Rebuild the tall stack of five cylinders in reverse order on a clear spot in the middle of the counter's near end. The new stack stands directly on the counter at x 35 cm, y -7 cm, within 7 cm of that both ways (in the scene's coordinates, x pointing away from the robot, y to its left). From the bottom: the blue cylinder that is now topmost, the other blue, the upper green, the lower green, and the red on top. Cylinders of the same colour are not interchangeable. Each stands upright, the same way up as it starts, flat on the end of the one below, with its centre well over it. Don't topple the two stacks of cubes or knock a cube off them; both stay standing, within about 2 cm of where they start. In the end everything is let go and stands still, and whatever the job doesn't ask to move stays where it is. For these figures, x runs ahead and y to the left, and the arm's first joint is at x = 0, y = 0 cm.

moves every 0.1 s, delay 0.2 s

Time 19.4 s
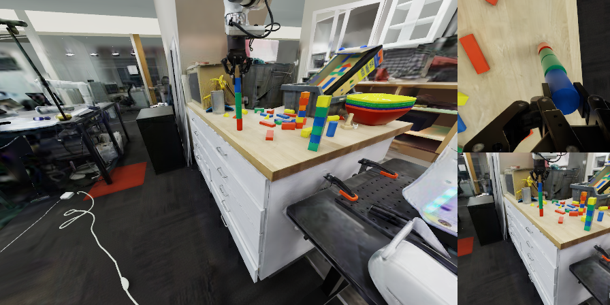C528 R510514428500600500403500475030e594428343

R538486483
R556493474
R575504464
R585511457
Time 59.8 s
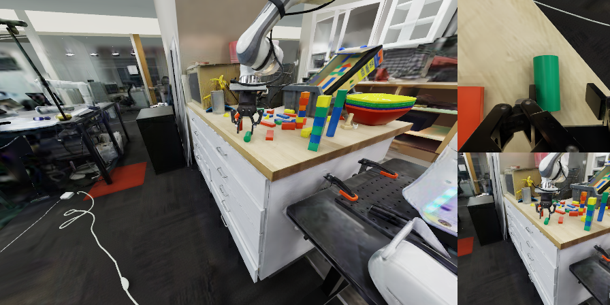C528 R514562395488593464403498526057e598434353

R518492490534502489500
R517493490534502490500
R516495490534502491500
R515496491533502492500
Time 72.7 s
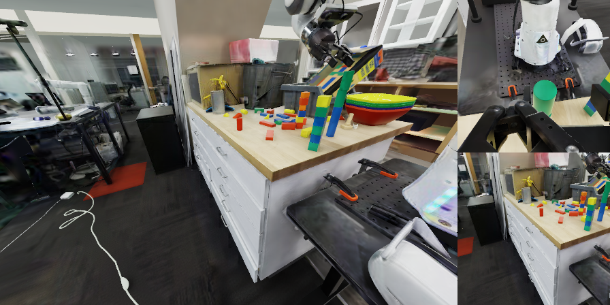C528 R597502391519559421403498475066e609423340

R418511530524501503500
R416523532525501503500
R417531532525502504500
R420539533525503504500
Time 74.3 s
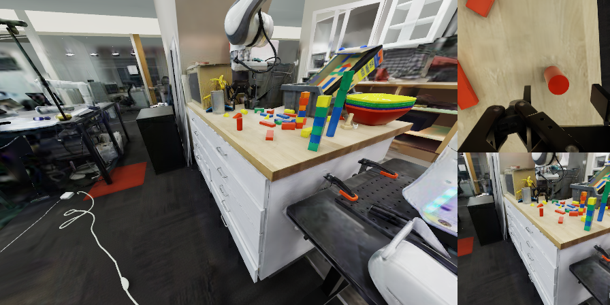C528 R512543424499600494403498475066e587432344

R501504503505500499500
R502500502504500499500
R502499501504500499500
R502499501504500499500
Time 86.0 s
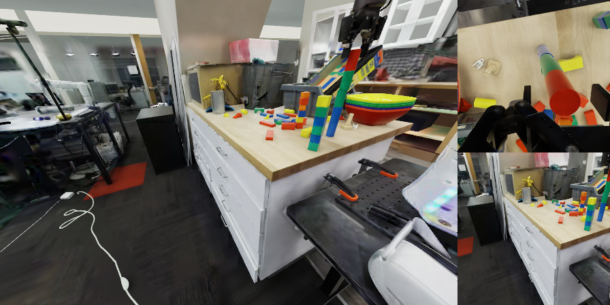C528 R603499389500600500403500475068e642422275

R500465500500500500510
R500454499
R499449497
R498456496
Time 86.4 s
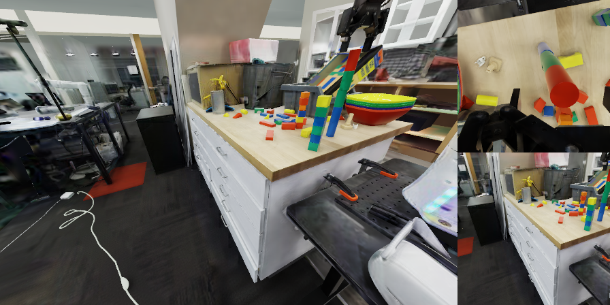C528 R604495390500600501403500476088e642422275

R497466495
R496478494
R496487494
R495491494
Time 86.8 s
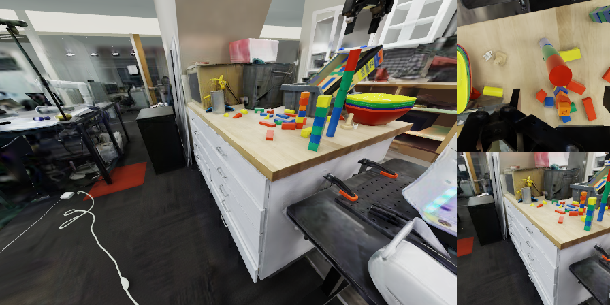C528 R604485390500600502403501476088e642422275

R495493494
R495493494
R495493494
R495494496
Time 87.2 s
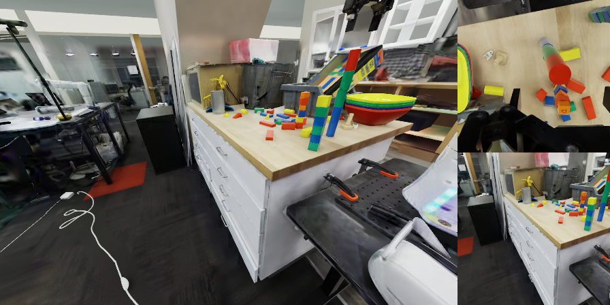C528 R605484390500600502403501476088e642422275

R497495498
R498498499
hold
hold
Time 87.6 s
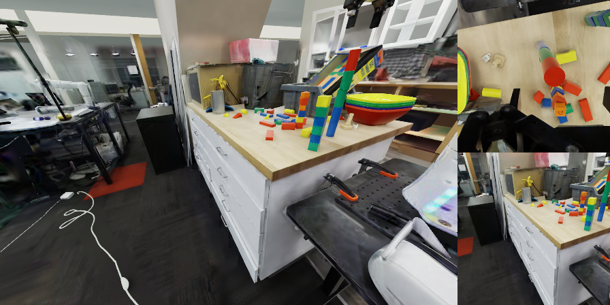C528 R603482389500600500403500475088e642422275

hold
hold
hold
hold
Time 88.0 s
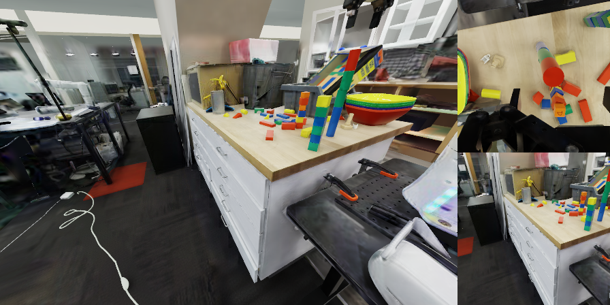C528 R603482389500600500403500476088e642422275

hold
hold
hold
hold
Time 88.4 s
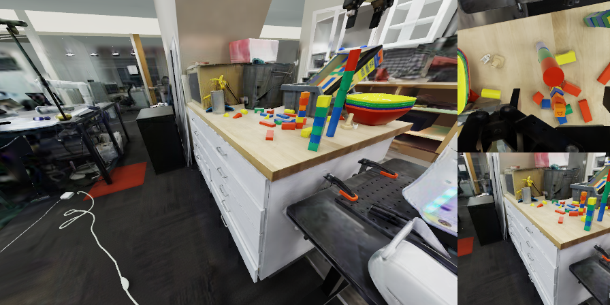C528 R603482389500600500403500476088e642422276

hold
hold
hold
hold
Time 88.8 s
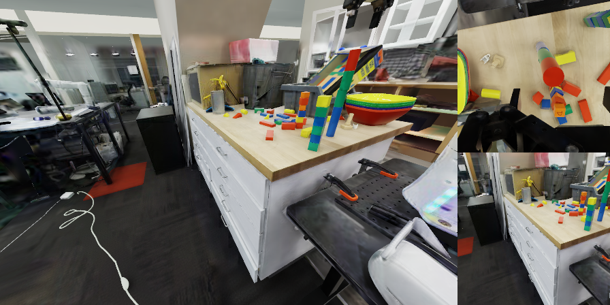C528 R603482389500600500403500475088e642422276

hold
hold
hold
hold
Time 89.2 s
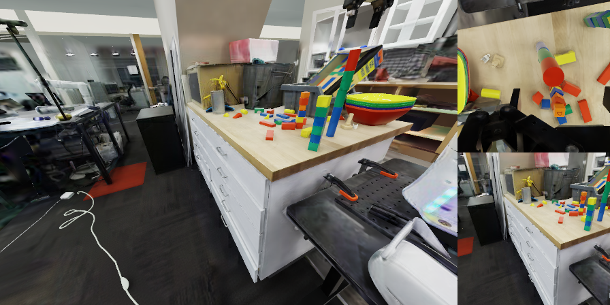C528 R603482389500600500403500475088e642422276

done
